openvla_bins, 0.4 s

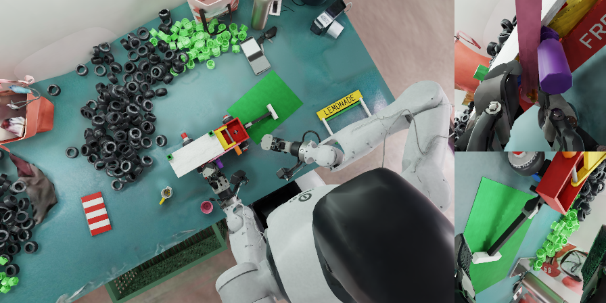R 163 -33 1156, -75 -20 63, -62 -10 -78, 110. L -71 56 1170, -49 -87 3, 49 -25 83, 15. Camera 1265, 0 -4 -100

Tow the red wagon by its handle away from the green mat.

128 128 128 128 128 128 233 128 128 128 128 128 128 64
